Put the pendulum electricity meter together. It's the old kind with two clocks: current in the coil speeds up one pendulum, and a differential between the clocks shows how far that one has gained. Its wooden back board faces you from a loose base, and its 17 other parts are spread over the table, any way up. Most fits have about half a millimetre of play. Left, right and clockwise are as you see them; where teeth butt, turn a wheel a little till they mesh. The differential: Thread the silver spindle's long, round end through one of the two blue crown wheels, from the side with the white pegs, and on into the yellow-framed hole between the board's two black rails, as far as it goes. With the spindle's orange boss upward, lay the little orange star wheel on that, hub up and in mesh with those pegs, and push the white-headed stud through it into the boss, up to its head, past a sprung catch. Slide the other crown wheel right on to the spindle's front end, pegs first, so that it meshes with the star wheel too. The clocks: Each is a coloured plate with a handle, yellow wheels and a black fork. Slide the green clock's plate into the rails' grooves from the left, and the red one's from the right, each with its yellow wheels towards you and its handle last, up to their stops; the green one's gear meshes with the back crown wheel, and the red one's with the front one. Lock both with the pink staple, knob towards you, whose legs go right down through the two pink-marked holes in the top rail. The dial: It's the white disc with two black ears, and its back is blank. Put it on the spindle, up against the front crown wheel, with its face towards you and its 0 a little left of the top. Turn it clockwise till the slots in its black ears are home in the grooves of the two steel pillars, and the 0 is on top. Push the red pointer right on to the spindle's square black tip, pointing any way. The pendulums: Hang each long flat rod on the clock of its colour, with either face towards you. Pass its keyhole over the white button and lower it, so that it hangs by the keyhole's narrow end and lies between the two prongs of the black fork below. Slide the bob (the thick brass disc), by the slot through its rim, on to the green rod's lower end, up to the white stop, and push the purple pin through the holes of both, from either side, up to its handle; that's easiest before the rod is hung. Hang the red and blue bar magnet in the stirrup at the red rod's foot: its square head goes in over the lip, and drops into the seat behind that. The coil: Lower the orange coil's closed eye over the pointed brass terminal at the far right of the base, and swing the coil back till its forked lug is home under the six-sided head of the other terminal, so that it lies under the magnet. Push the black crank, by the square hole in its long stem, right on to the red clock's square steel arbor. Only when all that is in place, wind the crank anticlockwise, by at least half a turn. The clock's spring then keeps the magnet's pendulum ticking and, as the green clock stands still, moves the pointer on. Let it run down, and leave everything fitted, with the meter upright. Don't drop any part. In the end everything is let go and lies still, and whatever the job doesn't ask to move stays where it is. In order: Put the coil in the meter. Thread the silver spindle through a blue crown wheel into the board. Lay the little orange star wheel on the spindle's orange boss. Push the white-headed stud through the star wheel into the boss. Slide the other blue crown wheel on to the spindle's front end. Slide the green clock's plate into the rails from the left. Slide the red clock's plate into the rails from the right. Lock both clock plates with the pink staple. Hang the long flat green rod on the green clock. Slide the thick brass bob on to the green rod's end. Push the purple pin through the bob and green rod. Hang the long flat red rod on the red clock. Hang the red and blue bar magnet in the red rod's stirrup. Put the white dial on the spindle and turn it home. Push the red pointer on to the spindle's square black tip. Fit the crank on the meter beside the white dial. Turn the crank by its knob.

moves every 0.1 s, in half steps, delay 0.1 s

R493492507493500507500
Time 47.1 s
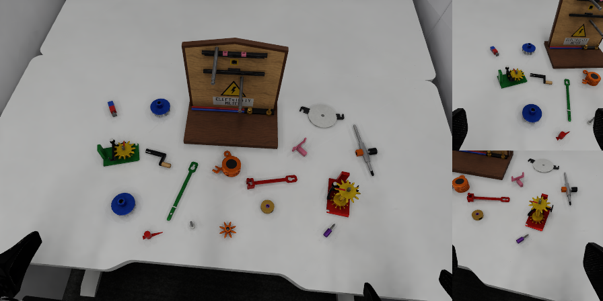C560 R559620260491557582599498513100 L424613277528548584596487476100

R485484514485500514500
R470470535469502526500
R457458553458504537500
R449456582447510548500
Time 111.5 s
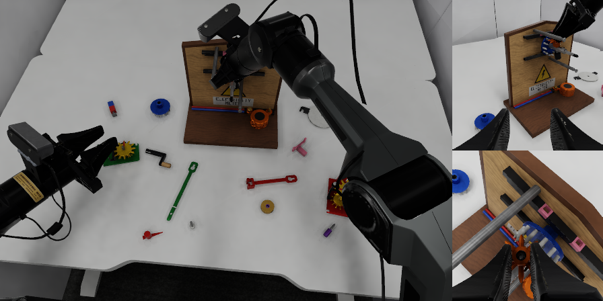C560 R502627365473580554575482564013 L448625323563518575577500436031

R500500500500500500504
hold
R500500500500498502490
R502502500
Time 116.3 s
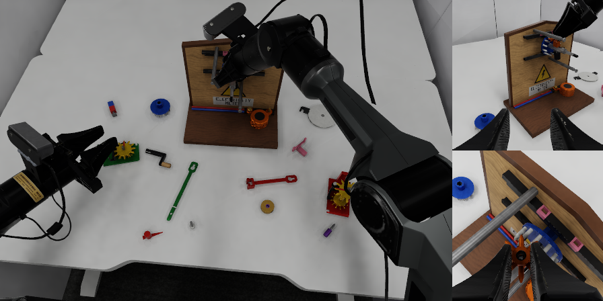C560 R502626365468578554575486565014 L448625323563518575577500436031

R500502500500500500504
hold
R500502500500500500490
hold
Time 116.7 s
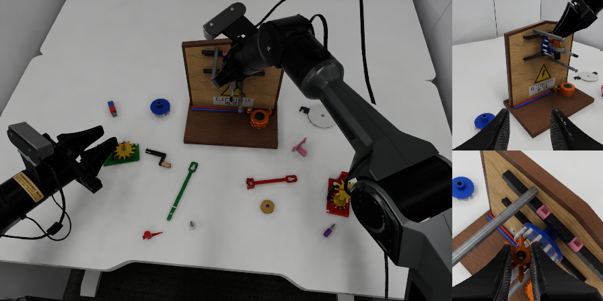C560 R502626365468578554575486565014 L448625323563518575577500436031

R500502500500500500504
hold
R500496500500500500490
R500496500
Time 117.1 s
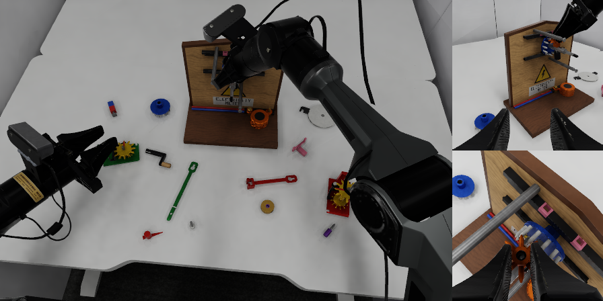C560 R502627365468578553575486565014 L448625323563518575577500436031

R504496502500500502504
R508496503502502504500
R506496503502500504490
R506496503
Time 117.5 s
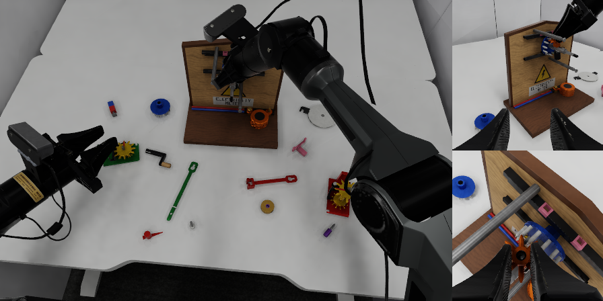C560 R502627365468578554575487565014 L448625323563518575577500436031

R506496503502500500504
R506496503
R506496503502502500490
R506496503
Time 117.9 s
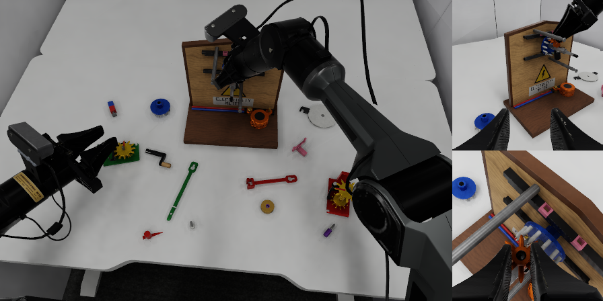C560 R502627365467578554575487565014 L448625323563518575577500436031

R504496502500502500504
R504496502
R504496502500500500490
R502496502
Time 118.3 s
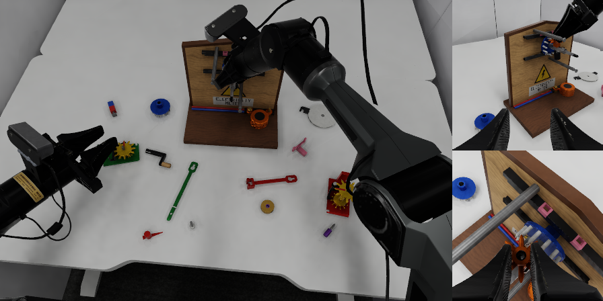C560 R502627365467578554575487565014 L448625323563518575577500436031

R502496502500500500504
hold
R500498500500500500490
hold
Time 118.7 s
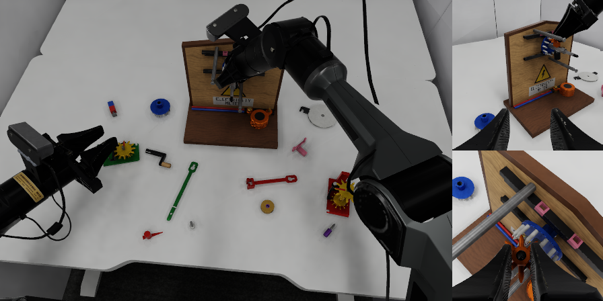C560 R503627365467578554576487564014 L448625323563518575577500436031

R498498500500500500504
hold
R498498500502500500490
hold
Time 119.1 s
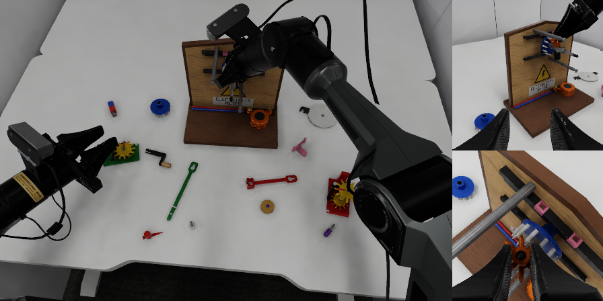C560 R503627365467578553576488564014 L448625323563518575577500436031

R498498500502500500504
hold
R498500500502500500490
hold
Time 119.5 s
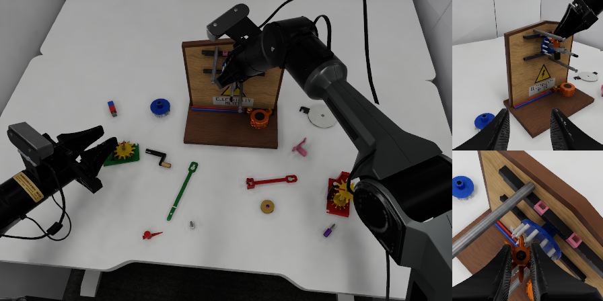C560 R503627365467578554576487564014 L448625323563518575577500436031

R498500500500500502504
hold
R498500498500500500490
R494500497498498500490
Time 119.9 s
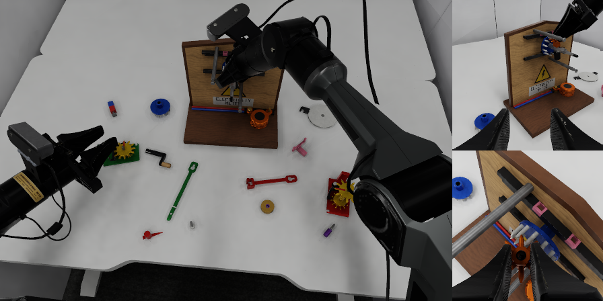C560 R503627365468578554576487564013 L448625323563518575577500436031

R492502497498498498504
R494502497
R494502497498498498490
R496502496
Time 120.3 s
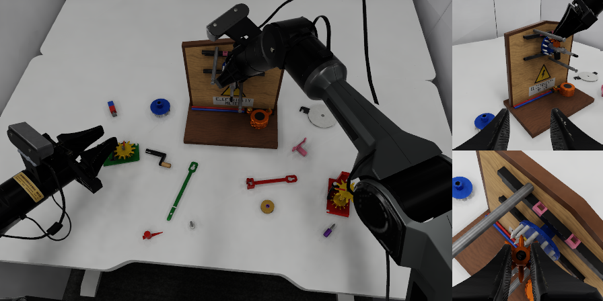C560 R503627365468578554576487564013 L448625323563518575577500436031

R496502496498498500504
R496502496
R496502496498498498490
R496502498
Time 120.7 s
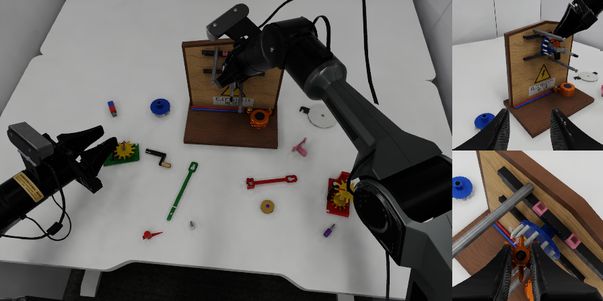C560 R503627365468578554576487564013 L448625323563518575577500436031

R496502498498500500504
hold
R498500500500500500490
hold
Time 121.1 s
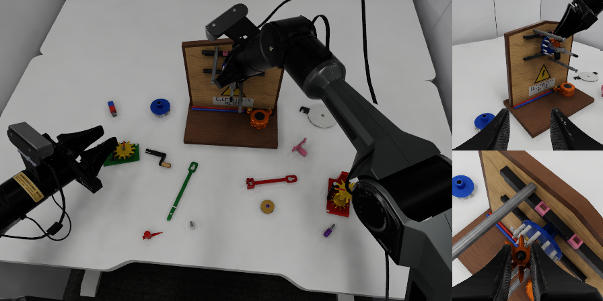C560 R503627365468578553575487565014 L448625323563518575577500436031

R498500500500500500504
hold
R500500500500500500490
hold
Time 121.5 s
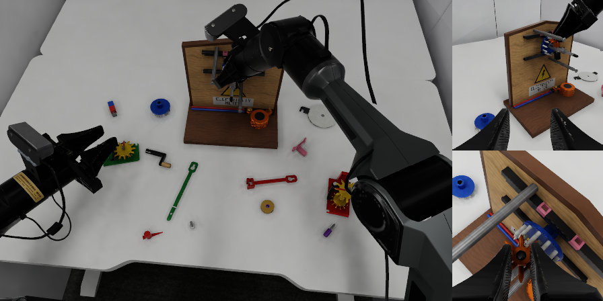C560 R503627365468578553575487565014 L448625323563518575577500436031

R500500500500500500504
hold
R502500500500500500514
R500500500500500500512
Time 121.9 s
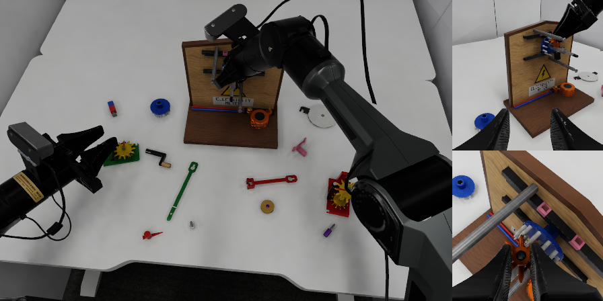C560 R503627365468578553575487565015 L448625323563518575577500436031

R500498500500500500507
R500496500
hold
hold
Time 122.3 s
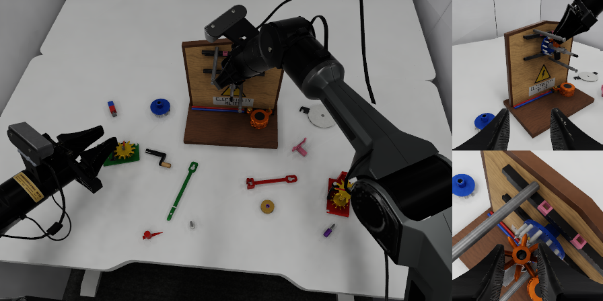C560 R503628365468579553575487565025 L448625323563518575577500436031

R500494500
R500490500
R498484500
R498480500
R496478500
R496478500
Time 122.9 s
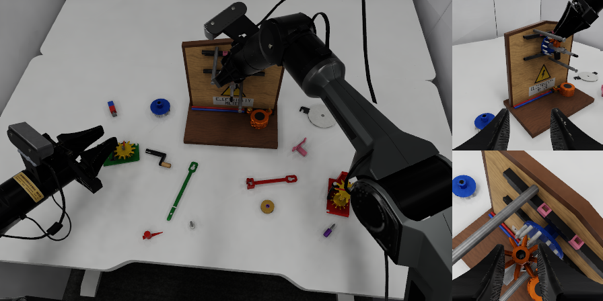C560 R502626365468579552575487565025 L448625323563518575577500436031

R496486500
R498492500
hold
R500496502
